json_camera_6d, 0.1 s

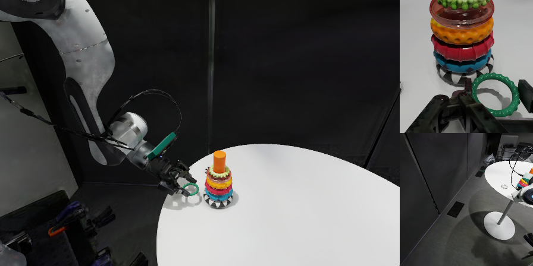R -32 190 678, 83 56 -3, -35 46 -81, 59. Camera 542, -1 -88 -47
{"arm": {"position": [-0.032, 0.190, 0.678], "rotation": [0.444, -0.684, -0.579, -0.348, 0.463, -0.815], "gripper": 0.059}}

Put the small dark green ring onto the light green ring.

{"arm": {"position": [-0.039, 0.115, 0.630], "rotation": [0.459, -0.682, -0.569, -0.358, 0.444, -0.821], "gripper": 0.052}}
